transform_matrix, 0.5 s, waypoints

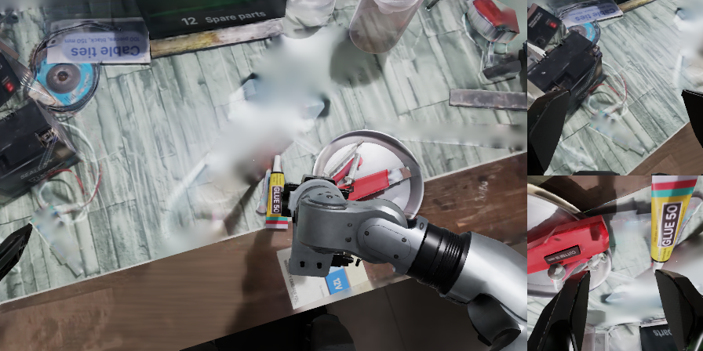R 285 -65 65, 35 0 -94, 8 100 3, 45. L 219 290 190, 75 -28 -59, -32 -95 5, 82. Camera 159 1 713, 22 -1 -98, 3 -100 1
right matrix: -0.934 0.080 0.348 0.285 0.086 0.996 0.002 -0.065 -0.346 0.031 -0.938 0.065; gripper: 0.045
left matrix: 0.577 -0.315 0.753 0.219 -0.152 -0.948 -0.280 0.290 0.803 0.048 -0.595 0.190; gripper: 0.082

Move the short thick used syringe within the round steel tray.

right matrix: -0.952 0.279 0.125 0.334 0.278 0.960 -0.031 -0.130 -0.128 0.005 -0.992 0.068
left matrix: 0.577 -0.315 0.754 0.219 -0.152 -0.948 -0.280 0.290 0.802 0.047 -0.595 0.190
